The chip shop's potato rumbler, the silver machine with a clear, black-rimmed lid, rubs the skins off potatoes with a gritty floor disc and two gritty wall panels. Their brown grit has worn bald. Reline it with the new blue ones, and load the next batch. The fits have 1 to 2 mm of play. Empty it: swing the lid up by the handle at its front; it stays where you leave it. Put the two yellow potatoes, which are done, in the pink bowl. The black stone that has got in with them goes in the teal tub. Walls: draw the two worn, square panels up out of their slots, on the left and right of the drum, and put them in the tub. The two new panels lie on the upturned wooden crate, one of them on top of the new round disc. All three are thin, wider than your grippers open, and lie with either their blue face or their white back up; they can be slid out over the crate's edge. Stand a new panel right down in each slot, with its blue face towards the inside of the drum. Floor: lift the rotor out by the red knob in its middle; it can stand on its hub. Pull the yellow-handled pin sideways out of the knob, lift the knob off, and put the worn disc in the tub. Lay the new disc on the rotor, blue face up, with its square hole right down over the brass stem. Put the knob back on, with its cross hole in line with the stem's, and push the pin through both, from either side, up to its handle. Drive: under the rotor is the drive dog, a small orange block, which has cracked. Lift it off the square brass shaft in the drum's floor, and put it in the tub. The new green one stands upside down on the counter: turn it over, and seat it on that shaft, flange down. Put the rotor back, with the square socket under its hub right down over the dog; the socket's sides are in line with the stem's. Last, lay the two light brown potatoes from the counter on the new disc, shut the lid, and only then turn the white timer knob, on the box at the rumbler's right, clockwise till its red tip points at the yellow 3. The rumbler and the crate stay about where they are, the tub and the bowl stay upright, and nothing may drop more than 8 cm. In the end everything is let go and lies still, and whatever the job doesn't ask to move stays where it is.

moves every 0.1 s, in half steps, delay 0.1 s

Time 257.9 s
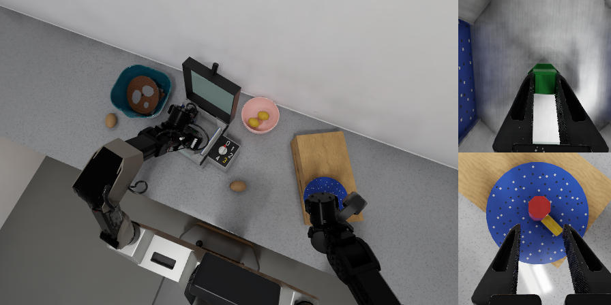C576 R580682256546577544568500427041 L470711322526587542583502444020

L498516496
L498518496
L499520498
L499522498
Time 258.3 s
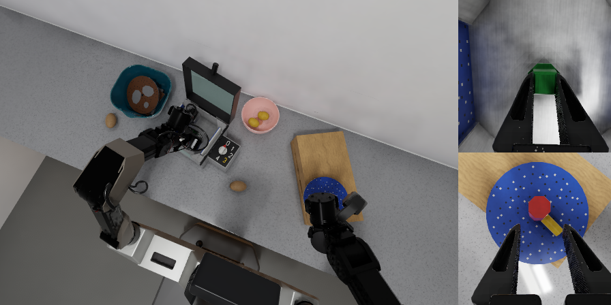C576 R580682256546577544568500427041 L470713322526587542583502444020

L501516497
L498514496
L497512497
L497512497
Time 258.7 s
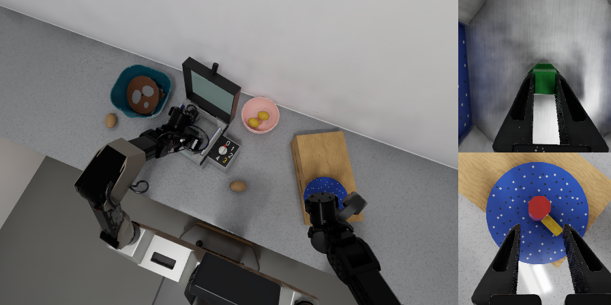C576 R580682256546577544568500427041 L471714322527586543583502444020

L497512497
L497512497
L499510498
L499506498
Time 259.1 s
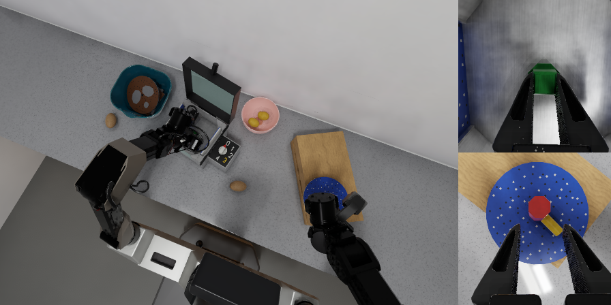C576 R580682256546577544568500427041 L470715322526587542583502444020

hold
hold
hold
L500498500502500499515
L500498500502500499515
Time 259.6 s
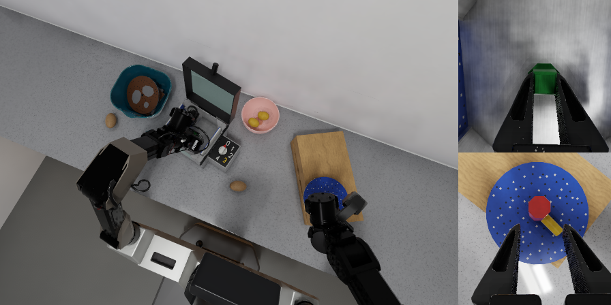C576 R580682256546577544568500427041 L470715322526587542583502444024

L502500499500502500510
hold
hold
hold
